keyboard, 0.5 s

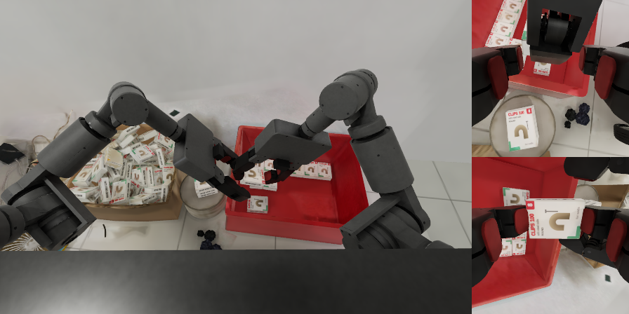R 57 691 389, -40 92 7, -92 -39 -4, 61. L 14 695 377, 58 82 -3, 5 -7 -100, 106. Base. Camera 968, -1 82 57, 100 1 0

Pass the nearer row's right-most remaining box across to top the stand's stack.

R> x11 L> d35 r26 w7 i5 e3 j9 B 0 0 -0.2
